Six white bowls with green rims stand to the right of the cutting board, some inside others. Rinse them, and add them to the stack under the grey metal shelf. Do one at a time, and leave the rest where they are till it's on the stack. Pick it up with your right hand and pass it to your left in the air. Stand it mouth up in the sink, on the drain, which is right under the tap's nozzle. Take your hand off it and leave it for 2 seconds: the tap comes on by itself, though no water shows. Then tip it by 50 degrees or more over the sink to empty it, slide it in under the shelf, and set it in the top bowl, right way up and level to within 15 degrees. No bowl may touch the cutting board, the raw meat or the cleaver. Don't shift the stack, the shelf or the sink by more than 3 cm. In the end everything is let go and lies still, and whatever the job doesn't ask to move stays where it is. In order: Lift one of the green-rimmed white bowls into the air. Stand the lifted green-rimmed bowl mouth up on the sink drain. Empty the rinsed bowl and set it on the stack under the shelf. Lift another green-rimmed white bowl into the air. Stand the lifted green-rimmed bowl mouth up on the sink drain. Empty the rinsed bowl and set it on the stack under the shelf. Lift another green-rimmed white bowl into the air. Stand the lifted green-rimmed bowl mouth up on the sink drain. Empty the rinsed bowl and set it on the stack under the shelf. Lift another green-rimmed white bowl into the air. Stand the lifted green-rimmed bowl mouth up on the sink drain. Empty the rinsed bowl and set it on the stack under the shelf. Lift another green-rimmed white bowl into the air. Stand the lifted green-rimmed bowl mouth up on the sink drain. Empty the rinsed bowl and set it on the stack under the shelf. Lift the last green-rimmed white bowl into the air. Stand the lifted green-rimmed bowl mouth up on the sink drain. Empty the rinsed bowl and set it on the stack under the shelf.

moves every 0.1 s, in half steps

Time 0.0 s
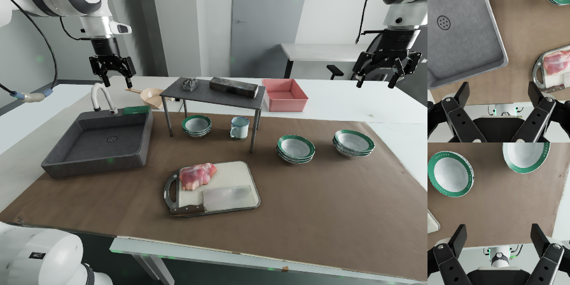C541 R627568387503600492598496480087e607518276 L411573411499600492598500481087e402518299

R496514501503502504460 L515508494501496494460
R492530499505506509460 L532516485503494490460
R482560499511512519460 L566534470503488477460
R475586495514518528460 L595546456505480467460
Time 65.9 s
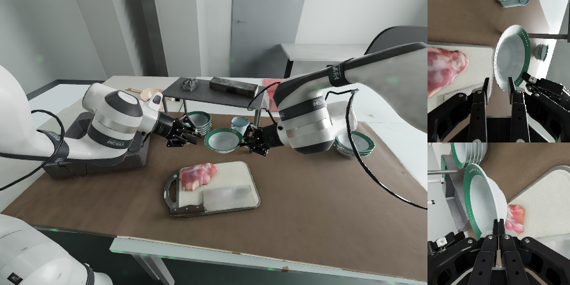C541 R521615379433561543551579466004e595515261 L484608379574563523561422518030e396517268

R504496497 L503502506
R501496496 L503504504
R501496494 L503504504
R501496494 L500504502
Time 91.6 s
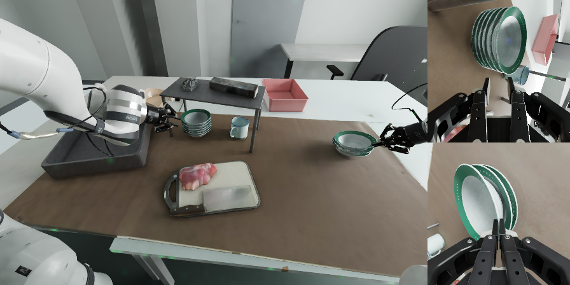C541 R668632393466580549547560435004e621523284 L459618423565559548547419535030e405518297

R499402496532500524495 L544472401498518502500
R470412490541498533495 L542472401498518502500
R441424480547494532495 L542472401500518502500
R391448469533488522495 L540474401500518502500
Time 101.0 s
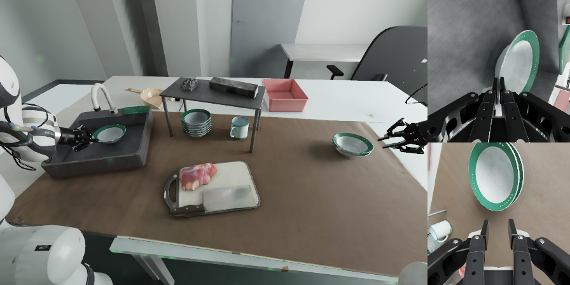C541 R663622383465579550546561435030e616517270 L353643425537568563537427558006e389525315

R593596545491500493500 L493514509
R552594541493496495500 L496510503
R530584538497494494500 L496508501
R523558531501496494500 L496506501
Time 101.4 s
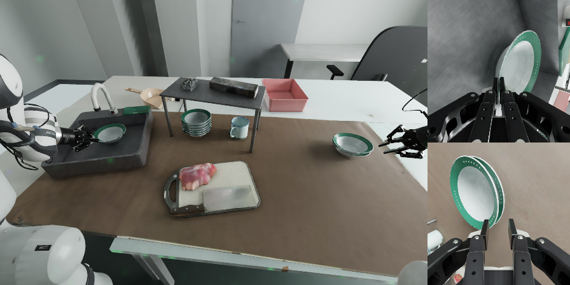C541 R670632385465582545546557432030e621521279 L352644426538568563537426557006e389526317

R518534530503496493500 L496506501
R514520526505496495500 L496506501
R514516524505498495500 L498506500
R513518522505498495500 L498506500499502496525
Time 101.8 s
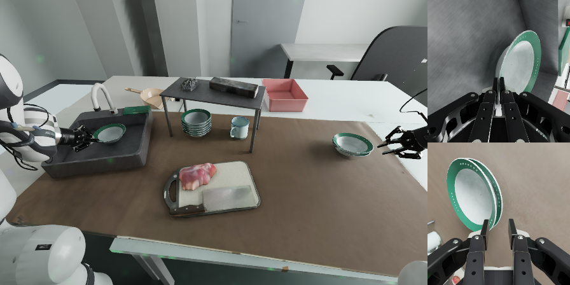C541 R670633386466582545546557432030e622522281 L352644426539567563536426557006e388526317

R513518522505498495500 L498504500500502498525
R511518519 L498504500498500500524
R510516515 L502500502500500500512
R509512509 L499486496498500500500
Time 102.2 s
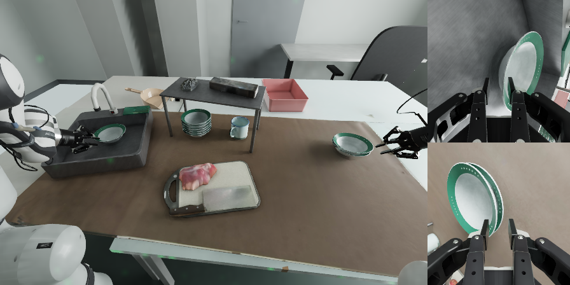C541 R671636388467582546548557433030e622523283 L352646426539567563536426557030e388527318

R508504503 L496476488496500503500
R504498499 L488464475492500503500
R502494498 L482454462489500506500
R497494496 L480448458489498506500
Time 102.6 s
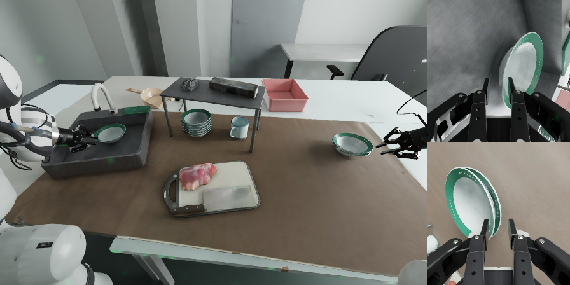C541 R672636389467582547548557433030e623523284 L350644425539569561538428558030e387526317

R495494497 L482446458491498505500
R493496497 L491458463492496503500
R493496497 L499474468494496501500
R495496497 L506484471494496501500
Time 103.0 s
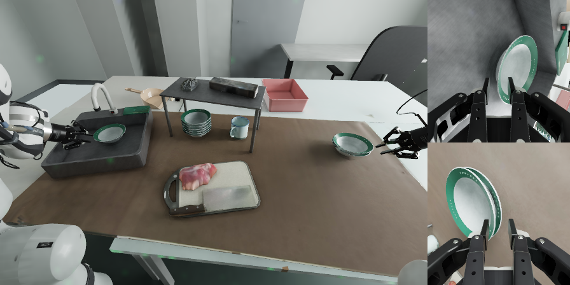C541 R672636389467582547548557433030e623523284 L347639424538570560538429559030e387524313

R495496495 L506490473494498501500
R495496495 L507490475494498501500
R495496495 L507490475
R495496495 L505488479
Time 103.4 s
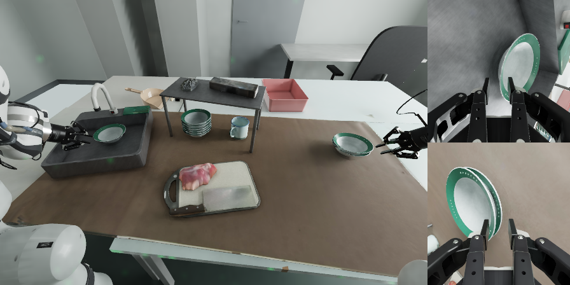C541 R672636389467582547548557434030e623523284 L347639422538572559538430561030e388524312

R495496495 L506488485
R495498495 L507492491
R495500495 L506498497
R497500494 L502504502
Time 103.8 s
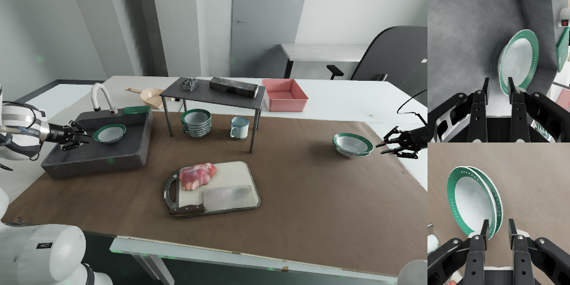C541 R672636389467582547548557434030e623523283 L348637420537572559538430561030e388522309

L499506504
L497506505
L495506505
L495504505
L497504505
L497506505
L497506505
L497504505
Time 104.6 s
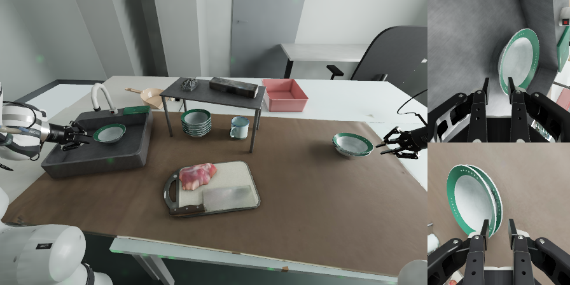C541 R672636389467582547548557434030e623523283 L349637419537572559538431561030e388522309

L497504505
L497502507
L497500507
L499500504
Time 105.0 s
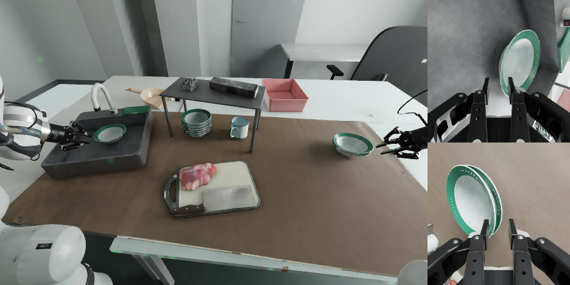C541 R672636388467582547548557434030e623523283 L348638420537572558538431561030e388523310

hold
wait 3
L509506507508500497500
L514516514511500492500
L523528523519500489500
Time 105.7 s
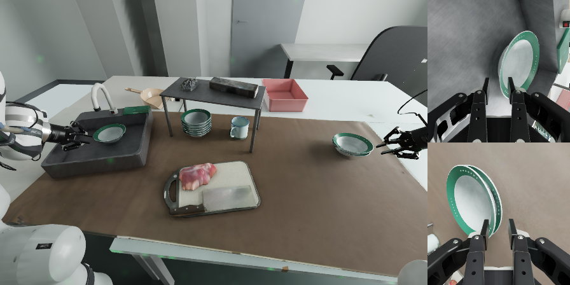C541 R672636388467582547548557434030e623523283 L349638421538571560537429560030e388523311

L531538530524500486500
L526534529524502486500
L520528523523502489500
L506512517517500492500
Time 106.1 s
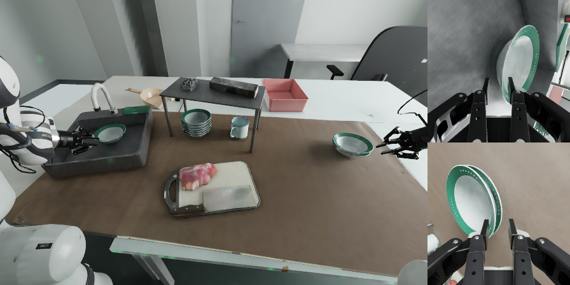C541 R672636388467582547548557434030e623523283 L353644424542563565533423554030e387526316

L498498512513500494500
L495490511512500496500
L497486508510500499500
L497488508510498499500
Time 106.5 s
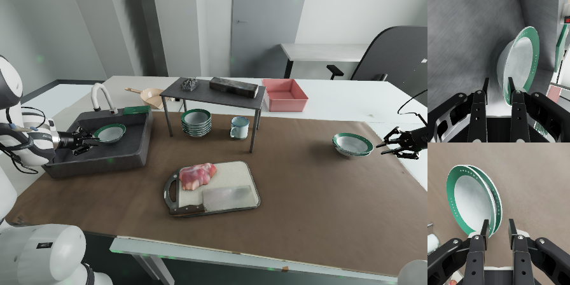C541 R672636388467582547548557434030e623523283 L353645425543562566532421553030e387527318

L499490506510498499500
L501492504508500499500
L500494500
L502496498502500498470
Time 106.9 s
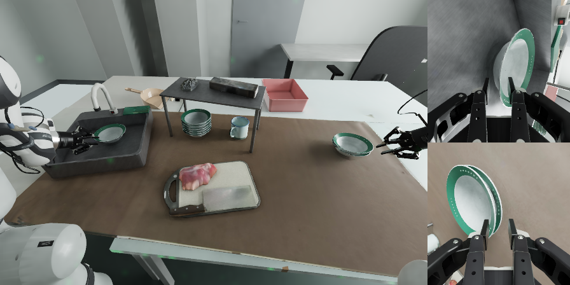C541 R672636388467582547548557434030e623523283 L352644426543559568532419550029e386527318

L502498498502500500470
L502498498500500500472
L504500497500500500487
L504500497500500500495
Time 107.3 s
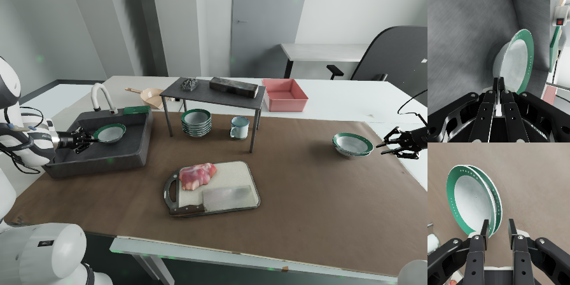C541 R672636388467582547548557434030e623523283 L352643426543559569531419550005e386526317

L504500497500500500495
L503488492494502503495
L502476488491502505495
L501450476480506513495
L501424467470508518495
L499406464462510528495
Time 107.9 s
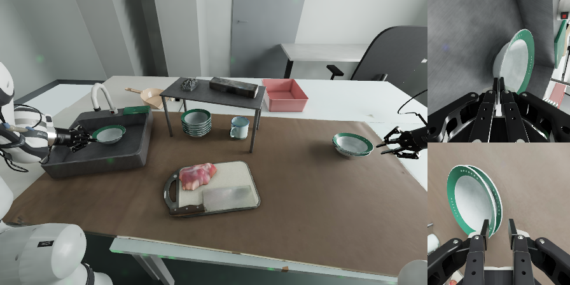C541 R672636388467582547548557434030e623523283 L352640423543568560538426556005e387524313

L497398464458510534495
L495412468457510540495
L492428473458510542495
L489442477456510545495
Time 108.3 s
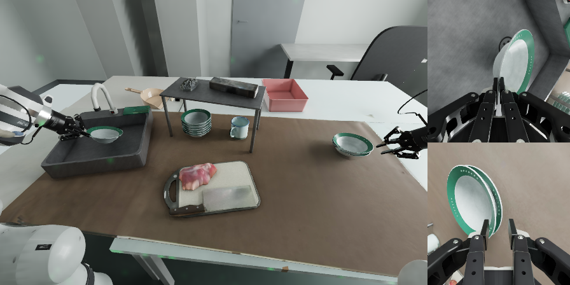C541 R672636388467582547548557434030e623523283 L353628416532586539555449566005e390520302

L485450482456510547495
L486452484456510547495
L486450484456512545495
L484446484456512545495
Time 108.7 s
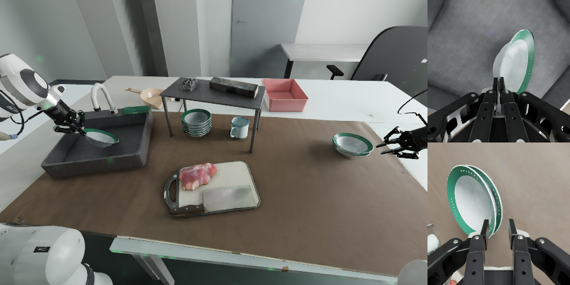C541 R672636388467582547548557434030e623523283 L352623412514598515569479569005e392519300

L481444482456510547495
L478448487460508544495
L477454493463506542495
L476466501473504536495
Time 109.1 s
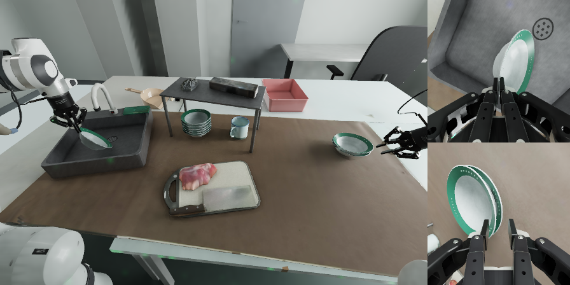C541 R672636389467582547548557434030e623523283 L352617408497600495576505565005e393519301

L475474506478502531495
L475484510487500524495
L477486511492498517495
L477488511496496515495
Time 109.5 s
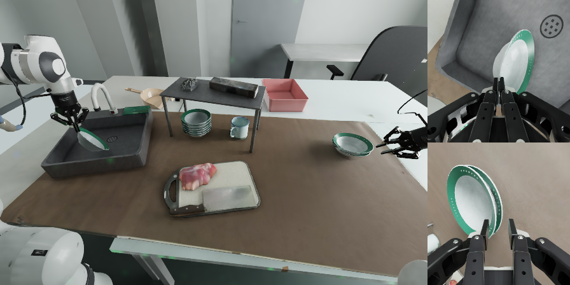C541 R672636389467582547548557434030e623523283 L352616407491599489577514562005e394520304

L479486511498496512495
L484486512501496508495
L490486514506498501495
L505488518514500488495
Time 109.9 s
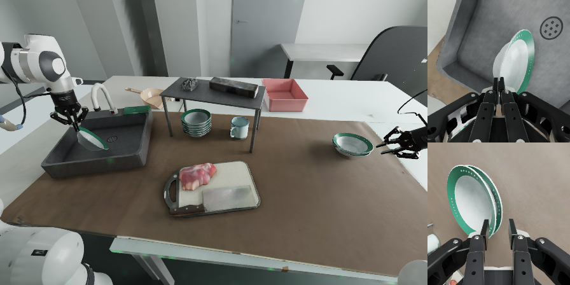C541 R672636388467582547548557434030e623523283 L352615408491599489577514563005e394520304

L519490520523502477495
L533490522535506461495
L539490519542508454495
L544490512547508449495
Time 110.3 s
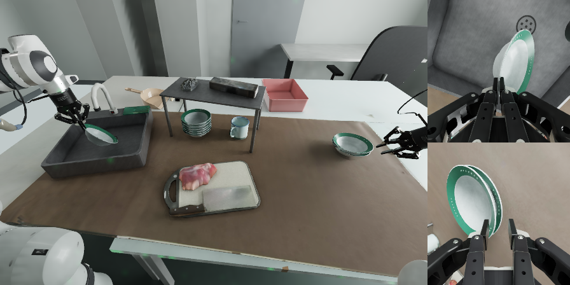C541 R672636388467582547548557433030e623523283 L357615413510599503579490561005e393520302

L548488507547508447495
L553488505547508447495
L557490502547508447495
L566496497545510447495
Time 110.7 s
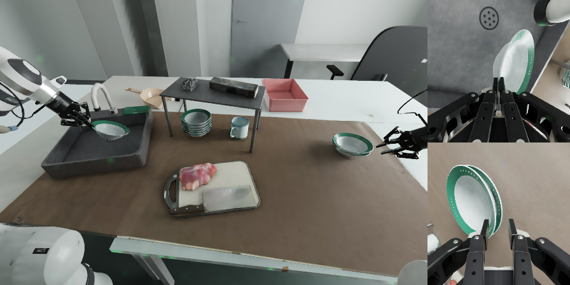C541 R672636388467582547548557433030e623523283 L366615414540589522574455550005e391519298

L573500488543514447495
L596504476539516448495
L616504465535516447495
L643498466528508458495
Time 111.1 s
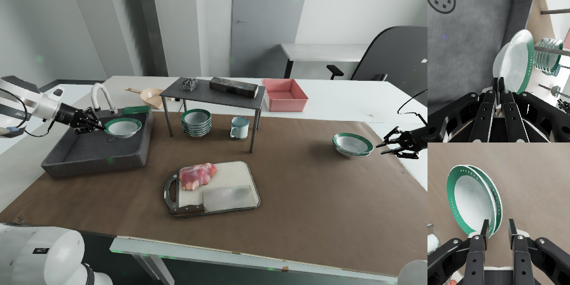C541 R672636388467582547548557433030e623523283 L381618412564570532561428534005e391518297

L661492467524500468495
L676482473516490482495
L684474474511484490495
L682472474508478497495
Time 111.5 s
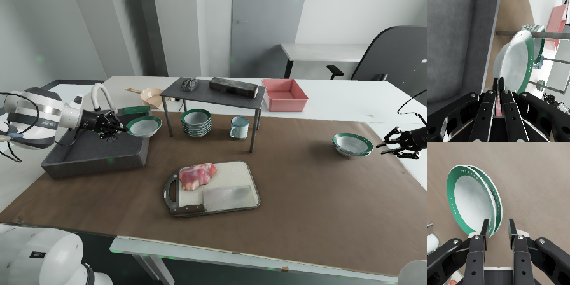C541 R672636388467582547548557433030e623523283 L407618411571560537553420529005e393517290

L678470471504474497495
L658474472502474500495
L639478472502476500495
L602482477500480500495
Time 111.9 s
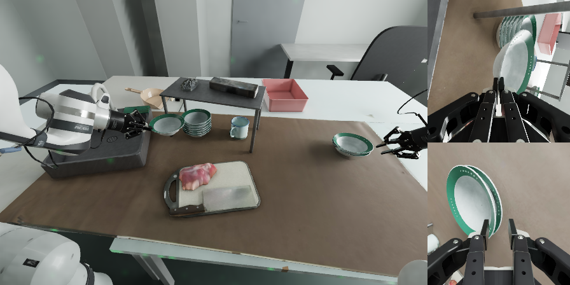C541 R672636389467582547548557433030e623523283 L434616408567559544550420532005e396516280

L572484484500482498495
L533486489500486498495
L509488495500488498495
L495488495500490498495
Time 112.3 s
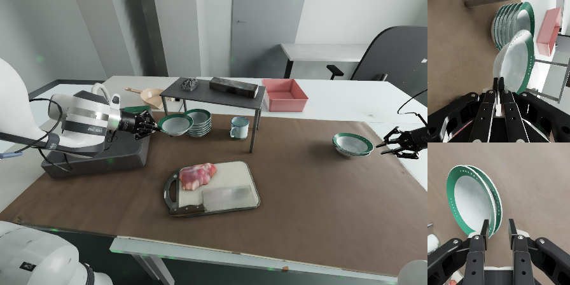C541 R672636389467582547548557433030e623523283 L441616407566560546549420534005e397516279

L491488495502492498495
L493488495502492498495
L493488495502492498495
L495488495502494500495
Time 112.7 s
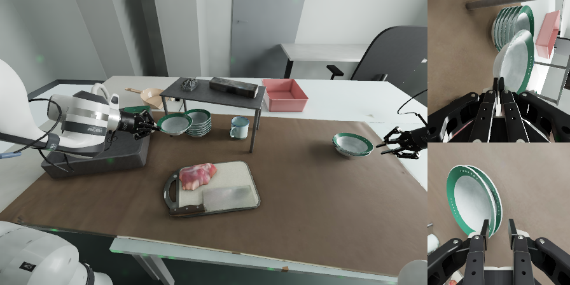C541 R672636389467582547548557433030e623523283 L440615407565559548548419535005e397516278

L497490494
L499492494
L500496498
hold
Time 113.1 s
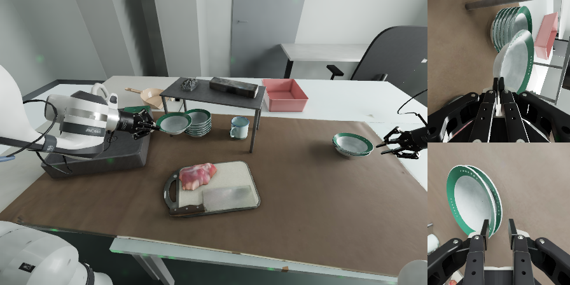C541 R672636389467582547548557433030e623523283 L440614406565559549547419535005e396516275

hold
L501504504
L501504504
L501504504
L501504504
L501504504
L501504504
L501504504
R496498501496500499500 L511504519500496500495
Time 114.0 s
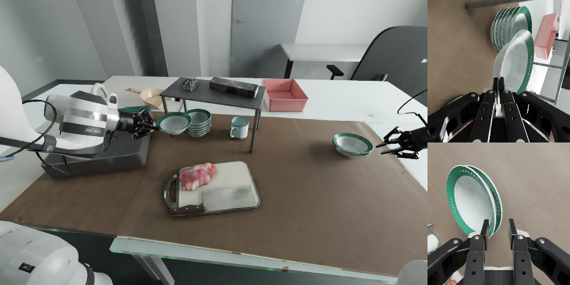C541 R672636388467582547548557433030e623523283 L440614406565559549547419535005e396516276

R494494501493500495500 L523504533500494500495
R492490503491500493500 L546506564500488500495
R491486505491500491500 L564508592500484502495
R491498507495500493500 L581512614501480504495
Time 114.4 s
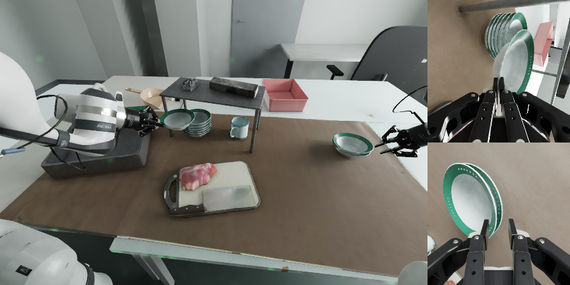C541 R671635389469585542550552431030e622523284 L445613413562557554542418539005e398516281

R490510512 L591518628501478504495
R488524514 L592522634503478504495
R488538516 L590524637503478504495
R488540516 L569542615503484504495
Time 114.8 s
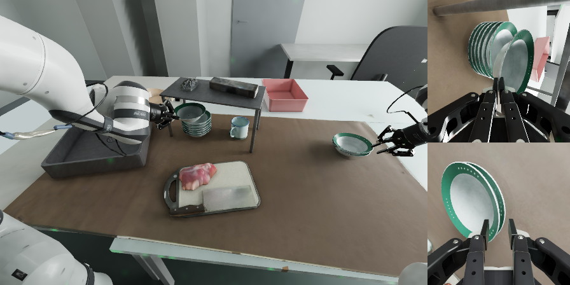C541 R669638391470586540551550431030e622523285 L459614428554558561537418544005e406518297

R490536516 L550556594503488504495
R492522515 L525556563503494504495
R496508513504504501500 L510546541
R498500512506504501500 L502530528
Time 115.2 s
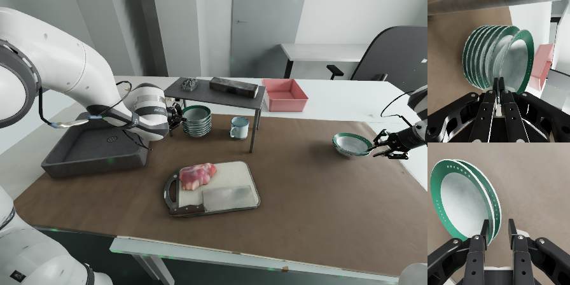C541 R668642391470587539552549430030e622525287 L464623436551559562536419546005e412522309

R498496512506504501500 L499516518
R498496512506504501500 L496506515
R498496512506504501500 L496504513
R497498510506502501500 L496502513
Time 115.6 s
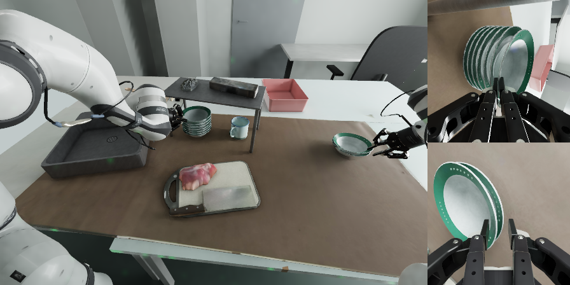C541 R668641392471587541550550430030e622525287 L464624436551558563536419546005e412523310

R497500507 L496502513
L496502513
R501502496 L495502511
R503504493 L497502508
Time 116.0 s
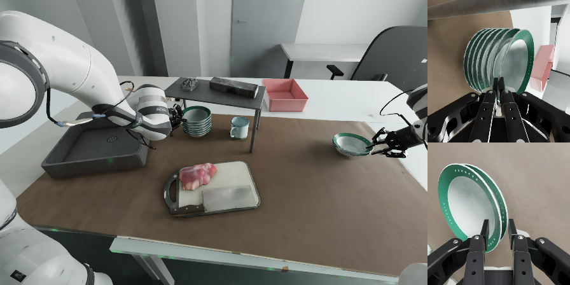C541 R668641393471586542550551430030e622525288 L463625437551558563537419545005e412523311

R503502493 L501498506
R499502494 L502496502502500498514
R497502496 L504494499502500498511
R496500499 L504494497500500498511
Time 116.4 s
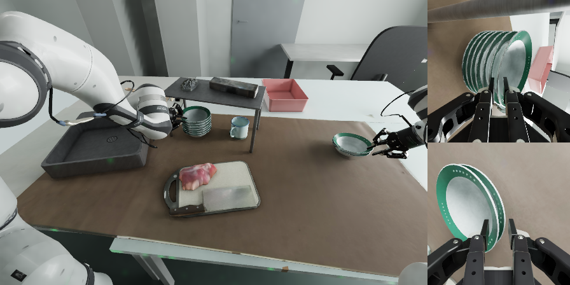C541 R668642393470586542550551431030e623525288 L463625439551558564537418544016e412524312

L503498495
L494494487
L487488480
L477476465
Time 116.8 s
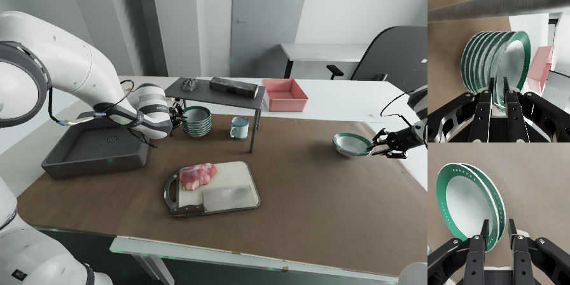C541 R668642393470586542550551431030e623525288 L463624439551557564537418544015e412523311

L469464450
L466462442
L467462440
L477474449
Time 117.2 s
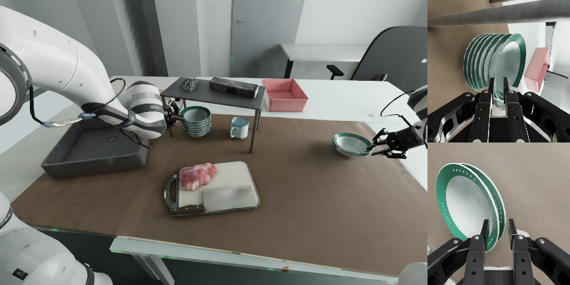C541 R668642393470586542550551431030e623525288 L459619435550557565536418544015e410521306

L486486460
L494496469
L496502474
L497502480
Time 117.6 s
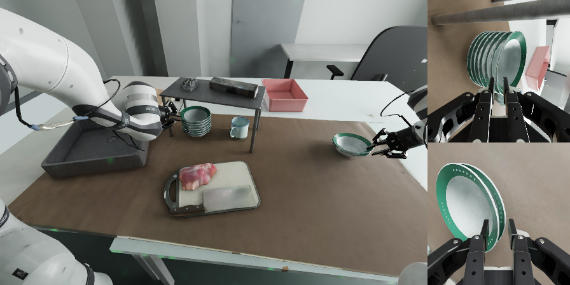C541 R668642393470586542550551431030e623525288 L458619432550558564536418545015e408520303

L498498486
L499496494
L500494498
hold
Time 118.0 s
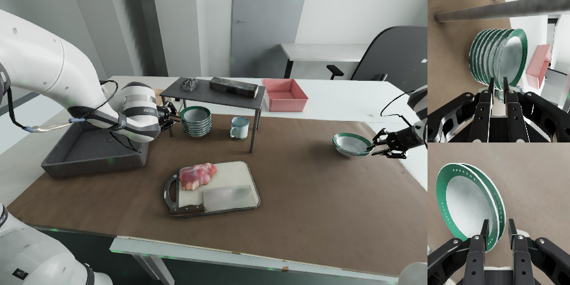C541 R668642393470586542550551431030e623525288 L458618430551558564536418545015e408519301

hold
hold
hold
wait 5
R500498498500500500470 L498500500
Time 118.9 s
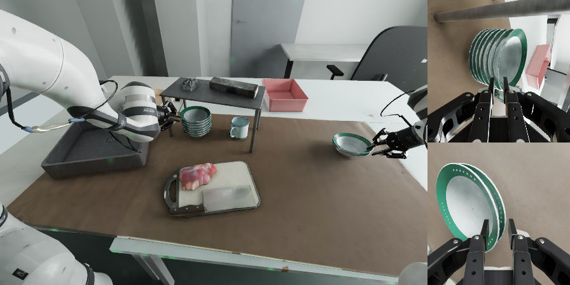C541 R668642393470586542550551431029e622525287 L458618430551558564536418545015e408519301

R500498498500500500470 L495496497
R500498498500500500471 L493492491
R500500498500500500487 L492488483500502500500
R500502498498500500492 L492484473500504500500
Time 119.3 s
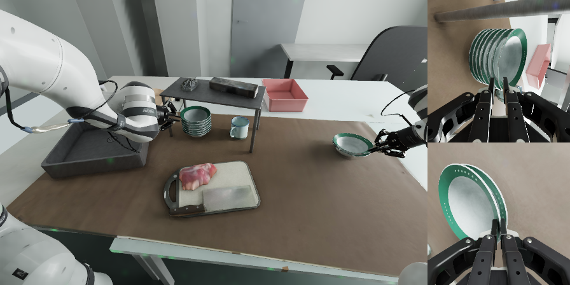C541 R668641393470586542551552431007e622524287 L457618430551558563537419545015e407519300

R500504498498500500492 L495480462500506500500
R500488498498500500493 L503480453500510500514
R500470498 L510480446500512500514
R500442498 L522484438500516500513
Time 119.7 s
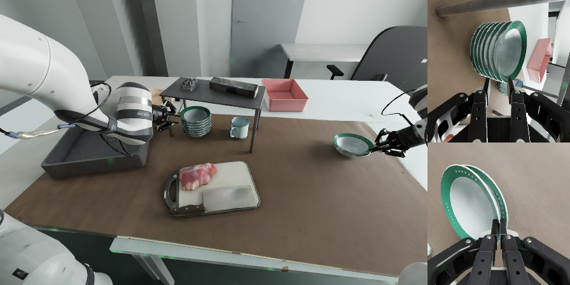C541 R668640393471585543550552431007e622524286 L458615425554559560539419543029e406518296

R497418496500500502493 L529486431500518500500
R496412499514498512493 L536486426498522502500
R498416500529498522494 L540486424498522502500
R494424499543498532494 L539484422498522502500
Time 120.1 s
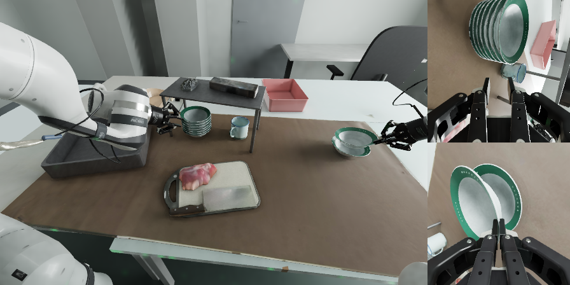C541 R667628393465579550546561435005e621522281 L463614416560560553545420539030e404517290

R491436495552498537495 L539484422500522502500
R443448482543494530495 L539484422500522502500
R395456473534490523495 L538482424500522502500
R350464467520488513495 L538482424500522502500
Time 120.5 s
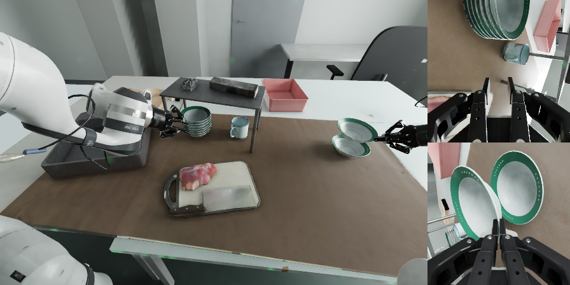C541 R660623391452561563536579450005e620520276 L469613406565561545550421535030e402516283

R323464461513486506495 L538482424500522502500
R314466458508486501495 L538482426500522502500
R318470455506488497495 L538482426500522502500
R324474452505488495495 L536482428500522500500
